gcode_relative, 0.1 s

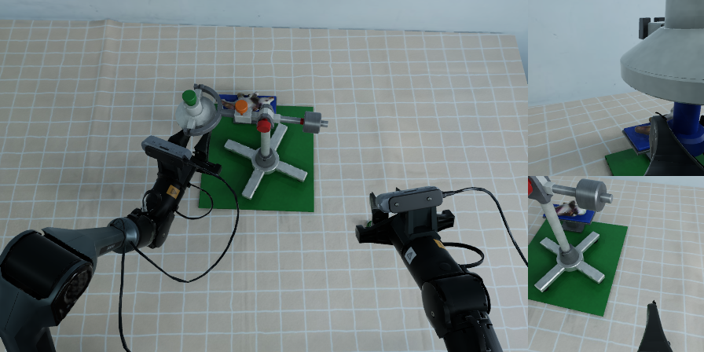R 297 -241 231, 80 17 -58, 20 -98 0, 37. L 470 86 141, 93 -36 0, -36 -93 0, 26. Camera 32 -47 927, 40 1 -92, 3 -100 0

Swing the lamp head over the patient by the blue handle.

T1 G91 G1 X0.0 Y0.0 Z0.0 A0.0 B0.0 C0.0 S38.1
T2 G91 G1 X7.8 Y-1.1 Z0.2 A0.1 B-0.2 C-1.6 S23.9
